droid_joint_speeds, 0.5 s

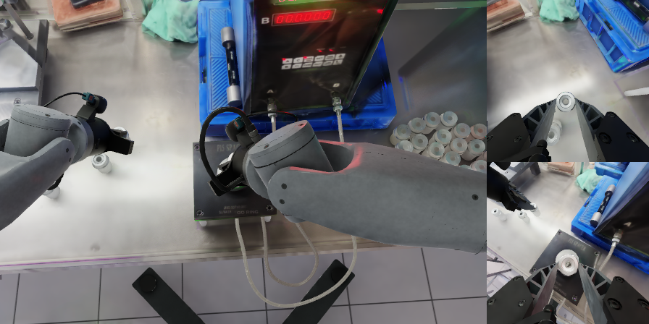R joints 25 -55 -18 -111 151 36 -50, 437 5 185, 40 25 -88, 52 -85 0, 29. L joints 156 39 -134 -90 -114 36 7, 540 242 75, 44 -18 -88, -36 -93 1, 29. Camera 173 7 879, 35 -1 -94, -4 -100 0

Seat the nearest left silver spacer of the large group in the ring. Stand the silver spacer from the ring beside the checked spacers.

[-0.06, -0.04, -0.01, 0.02, -0.06, -0.03, 0.02, 0.81, 0.07, 0.02, 0.00, 0.02, -0.03, -0.06, 0.05, 0.81]
